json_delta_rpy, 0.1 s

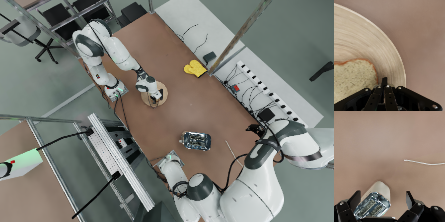R 572 -581 432, -5 0 -100, -7 -100 0, 89. L 230 103 39, -18 -24 -95, -57 -77 30, 1. Camera 160 -191 1094, 11 13 -99, 79 -62 1

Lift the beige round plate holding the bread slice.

{"left": {"position": {"x": 0.9, "y": 1.8, "z": 8.9}, "rotation": {"roll": 0.1, "pitch": -0.1, "yaw": 0.0}}}
